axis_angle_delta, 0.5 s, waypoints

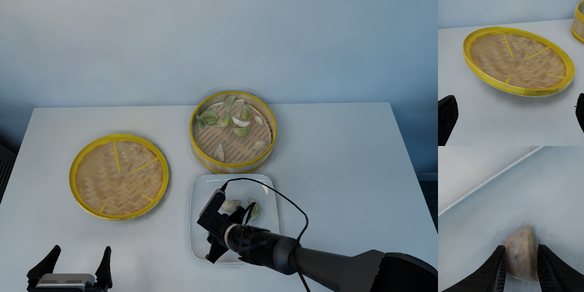R 235 5 23, 31 33 -89, 81 -59 7, 27. L 174 288 149, 93 -3 -36, -5 -100 -6, 99. Camera 88 -1 773, 46 -1 -89, -4 -100 0

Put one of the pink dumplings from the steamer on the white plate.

right position: 0.4 0.7 0.1; rotation: 0.67 -0.50 0.55 1.3; gripper: 2.2
